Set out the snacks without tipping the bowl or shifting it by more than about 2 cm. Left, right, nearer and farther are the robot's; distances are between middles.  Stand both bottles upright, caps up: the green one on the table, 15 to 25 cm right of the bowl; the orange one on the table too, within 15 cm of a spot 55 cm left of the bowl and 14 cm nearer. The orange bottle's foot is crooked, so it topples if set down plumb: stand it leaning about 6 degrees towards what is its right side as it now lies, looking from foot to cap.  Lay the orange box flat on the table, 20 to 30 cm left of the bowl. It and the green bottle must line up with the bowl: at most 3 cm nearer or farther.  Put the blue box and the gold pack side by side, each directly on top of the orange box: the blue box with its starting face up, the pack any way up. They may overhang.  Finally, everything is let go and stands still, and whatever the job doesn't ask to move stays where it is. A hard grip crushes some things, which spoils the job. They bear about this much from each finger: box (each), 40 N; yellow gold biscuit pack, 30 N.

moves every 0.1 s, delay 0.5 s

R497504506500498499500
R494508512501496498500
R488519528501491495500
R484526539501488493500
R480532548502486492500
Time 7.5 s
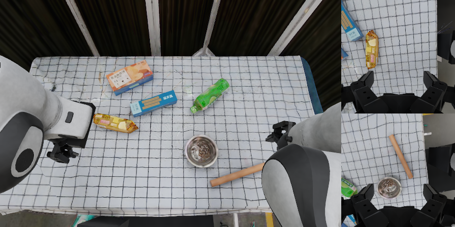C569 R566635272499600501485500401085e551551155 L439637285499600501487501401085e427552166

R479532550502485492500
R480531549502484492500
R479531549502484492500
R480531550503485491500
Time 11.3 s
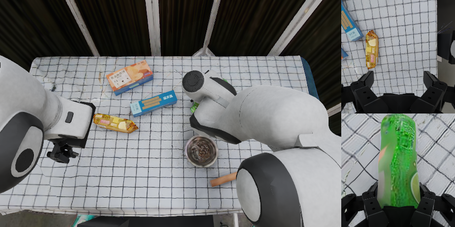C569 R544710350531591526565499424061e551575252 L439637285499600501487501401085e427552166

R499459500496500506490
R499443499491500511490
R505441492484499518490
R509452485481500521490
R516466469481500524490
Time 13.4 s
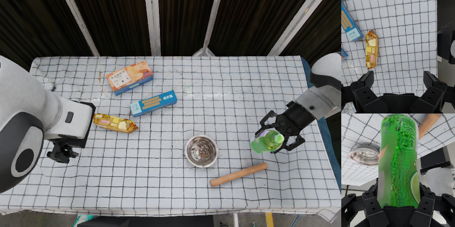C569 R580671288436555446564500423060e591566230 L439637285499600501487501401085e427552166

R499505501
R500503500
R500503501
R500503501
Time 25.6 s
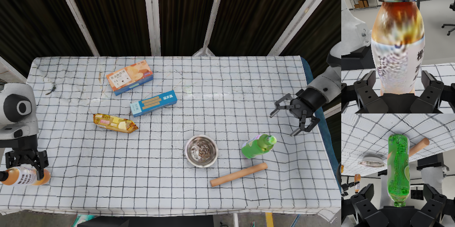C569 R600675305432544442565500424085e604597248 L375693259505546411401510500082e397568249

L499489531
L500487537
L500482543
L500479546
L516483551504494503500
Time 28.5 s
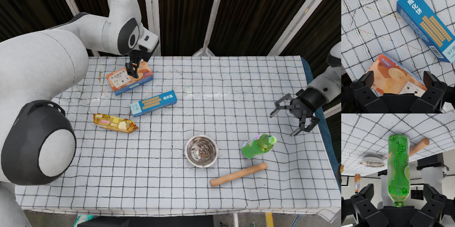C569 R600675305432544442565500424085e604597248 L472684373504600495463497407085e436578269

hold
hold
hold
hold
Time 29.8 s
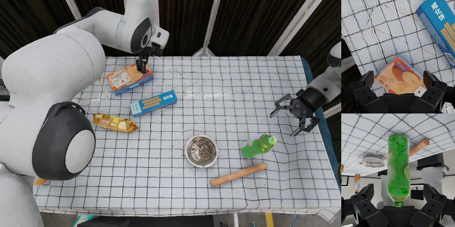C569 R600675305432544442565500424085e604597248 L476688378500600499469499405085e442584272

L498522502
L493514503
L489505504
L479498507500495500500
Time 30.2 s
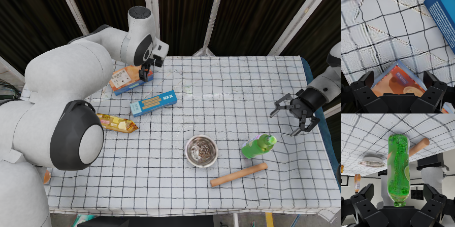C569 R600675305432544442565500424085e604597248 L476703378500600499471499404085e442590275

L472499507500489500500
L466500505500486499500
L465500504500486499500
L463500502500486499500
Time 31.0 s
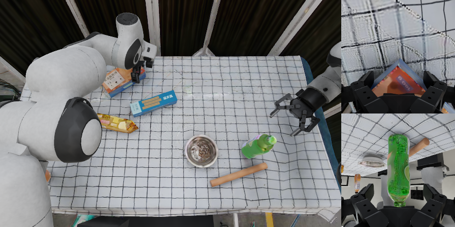C569 R600675305432544442565500424085e604597248 L463711382500600500487500401085e439595278

L464500492501485499500
L464500489500485499500
L466500488500485500500
L467499487500485500500
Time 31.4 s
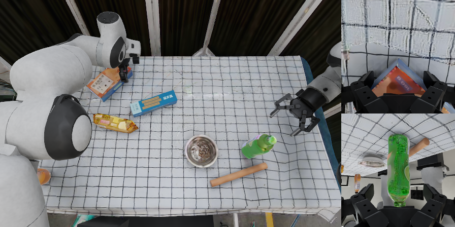C569 R600675305432544442565500424085e604597248 L445711382499600499512499401085e433593277

L468500485500484500500
L467500482500484499500
L467500481501485499500
L470500478501485499500
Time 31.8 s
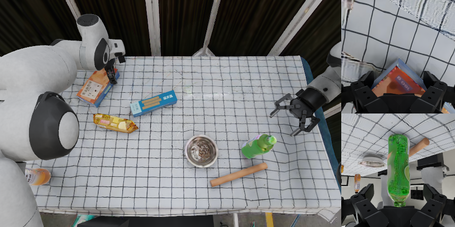C569 R600675305432544442565500424085e604597248 L431711379500600499532500405085e429590276

L471500477500484500500
L473500476500484500500
L473500475500484500500
L474500472501484500500
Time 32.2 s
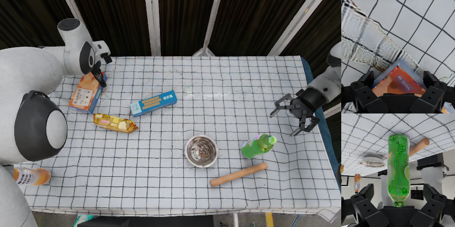C569 R600675305432544442565500424085e604597248 L417711373500600499553500415085e425585274

L476500471501484500500
L478500469501483500500
L479500469500483499500
L481499467500484499500
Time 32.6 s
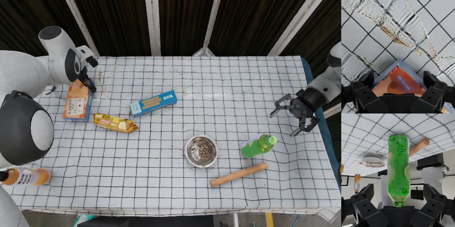C569 R600675305432544442565500424085e604597248 L404711364500600499572500430085e422580270

L483499467500484500500
L487500468501484500500
L489500471501486500500
L492500476500489500500
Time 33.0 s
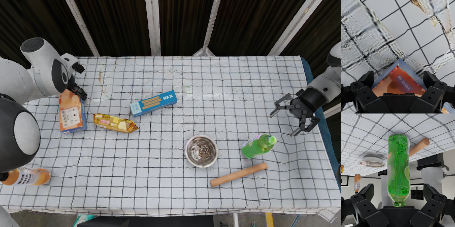C569 R600675305432544442565500424085e604597248 L394711353500600500587500451085e420575266

L493500478500490500500
L496500483501492500500
L497500484501494500500
L499500491500497500500
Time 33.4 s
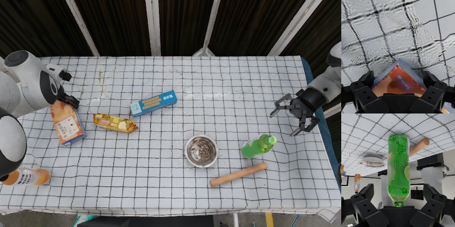C569 R600675305432544442565500424085e604597248 L386711340500600500596500472085e419569261

L500500497
hold
hold
hold
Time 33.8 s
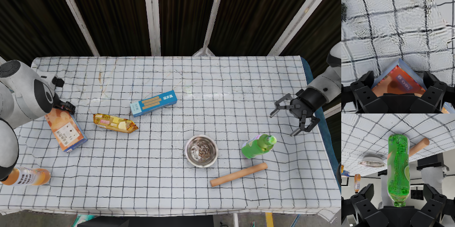C569 R600675305432544442565500424085e604597248 L383711332500600500599500486085e419567258

hold
hold
L501494504
L502489509
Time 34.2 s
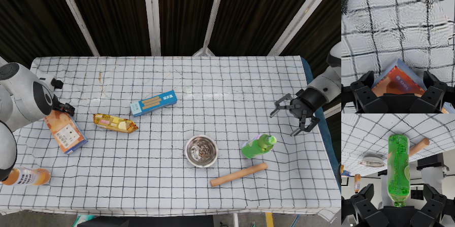C569 R600675305432544442565500424085e604597248 L383711331500600500599500487085e419566257

L502470508500502499500
L500456502499505499500
L498453497498516499500
L499461496498525498500
L497477495498528497500
L493483492498528497500
L486489485498528497500
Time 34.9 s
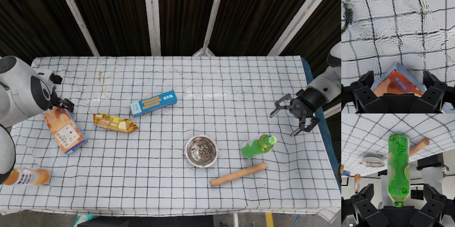C569 R600675305432544442565500424085e604597248 L384703334501600501599500485085e420564255

L483493480498529497500
L478502475498529497500
L477507472498528497500
L481510476498526497500
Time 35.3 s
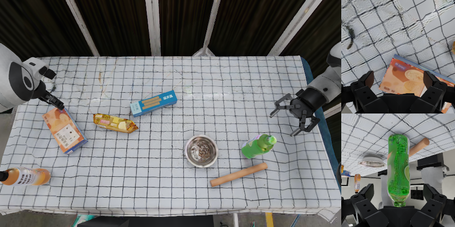C569 R600675305432544442565500424085e604597248 L382688332504600497585495447085e419557245

L484511480498525497500
L489522489499515499500
L492533493500504500500
L497537498
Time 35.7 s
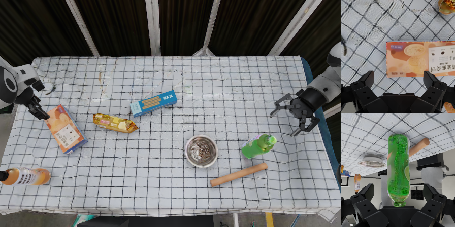C569 R600675305432544442565500424085e604597248 L374688322506600492554490417085e415556243

L500533500
L502522503
L504518503
L510509501
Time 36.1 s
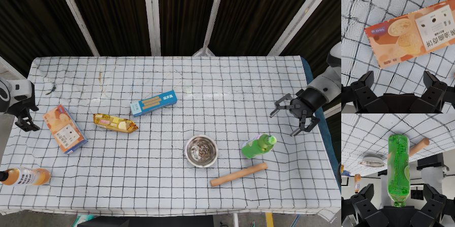C569 R600675305432544442565500424085e604597248 L369695316506599489534487407085e412558244

L514502499500499500500
L521498488500496501500
L527499478500493501500
L530500471500492502500
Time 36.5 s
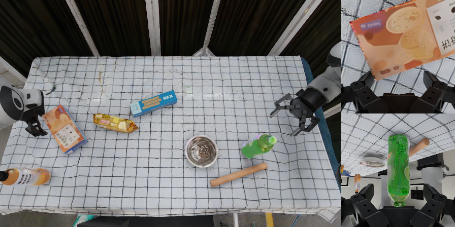C569 R600675305432544442565500424085e604597248 L369707316506599489534488407085e409563250

L530499473499493502500
L530498477499493502500
L530498478500493502500
L530499477500493502500
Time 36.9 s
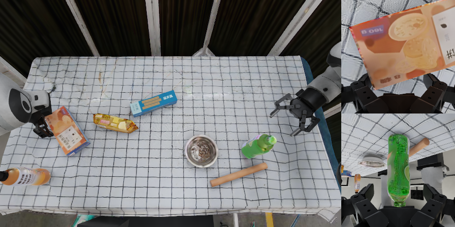C569 R600675305432544442565500424085e604597248 L376709313506599489538487408085e411562250

L532500477500493502500
L533500480501494502500
L533500481503494503500
L534501481504493503500
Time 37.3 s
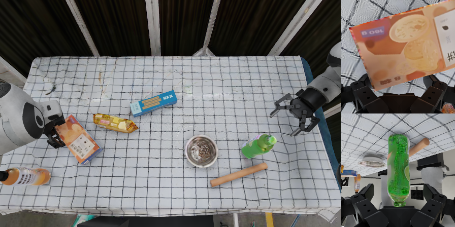C569 R600675305432544442565500424085e604597248 L389709303505599488548487413085e417557244

L535501483504493503500
L536502485503494502500
L536501487503494502500
L536501488502494501500
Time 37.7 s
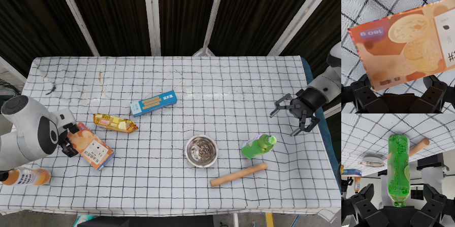C569 R600675305432544442565500424085e604597248 L402709294504599490557489419085e422553239

L537501489501495501500
L538500491499495501500
L539500492499496501500
L538499493499496501500
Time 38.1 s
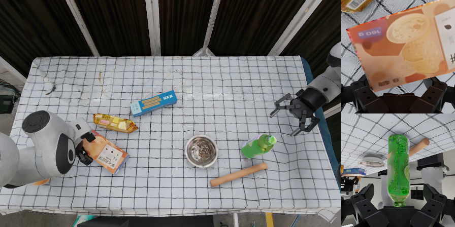C569 R600675305432544442565500424085e604597248 L416710287501600495565495425085e427551235

L537499494500496501500
L532499497
L527499498501498500500
L518500500
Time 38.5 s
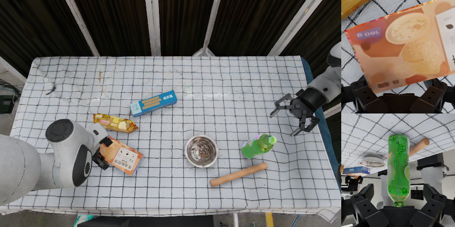C569 R600675305432544442565500424085e604597248 L432711283500600495571497430085e433550234

L515500500
L509500500
L504500501
hold
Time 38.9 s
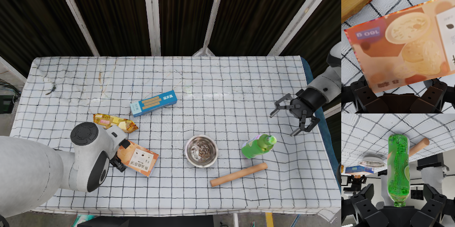C569 R600675305432544442565500424085e604597248 L446710281499600495574497433085e438550233

hold
hold
L497495497
L494489494
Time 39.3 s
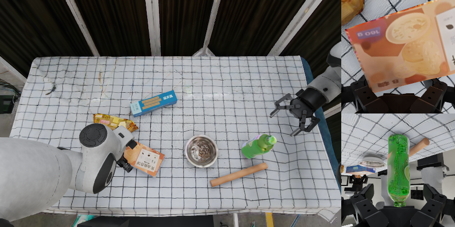C569 R600675305432544442565500424085e604597248 L451710281499600496575498434085e439549232

L495469494500501500500
L497454497501504500500
L499448500501515500500
L498454500500524500500
L495469513500527500500
L494478527501528500500
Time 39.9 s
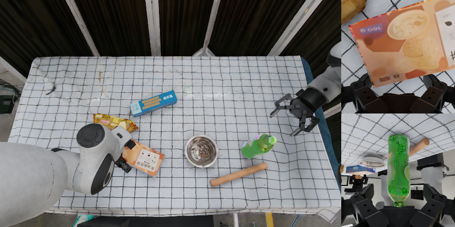C569 R600675305432544442565500424085e604597248 L450707280499600495575497434085e437548227

L492490542500528500487
L491497549500528499487
L491500553500527499490
L492500551500527499500
